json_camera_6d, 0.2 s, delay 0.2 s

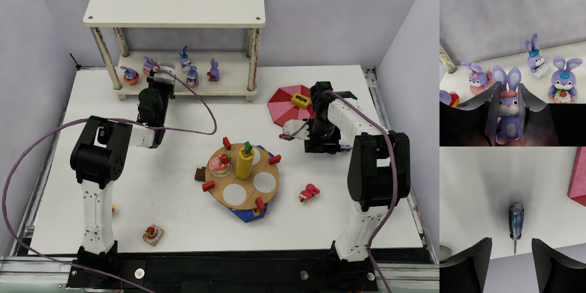R 341 -11 1035, 14 38 91, 3 -92 38, 50. L -175 -236 1076, 10 -91 40, 98 16 12, 22. Camera 942, -1 -53 -85
{"right": {"position": [0.341, -0.011, 1.035], "rotation": [-0.990, 0.029, 0.138, 0.026, -0.924, 0.382], "gripper": 0.050}, "left": {"position": [-0.175, -0.236, 1.076], "rotation": [0.176, -0.384, -0.906, 0.979, 0.161, 0.122], "gripper": 0.022}}

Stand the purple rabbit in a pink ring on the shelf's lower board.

{"right": {"position": [0.341, -0.011, 1.035], "rotation": [-0.990, 0.029, 0.138, 0.026, -0.924, 0.381], "gripper": 0.050}, "left": {"position": [-0.177, -0.259, 1.075], "rotation": [0.174, -0.328, -0.929, 0.978, 0.167, 0.124], "gripper": 0.012}}
